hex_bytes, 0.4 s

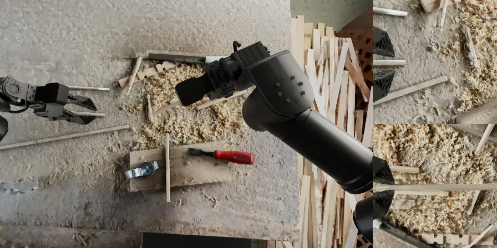R 50 649 240, -19 97 17, -42 -24 87, 9. L -310 734 190, 47 88 1, -7 5 -100, 22. Camera 761, -1 98 21, 100 2 0

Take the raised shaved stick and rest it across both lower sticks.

81E817807800800800FFF9247F4698800800800C30
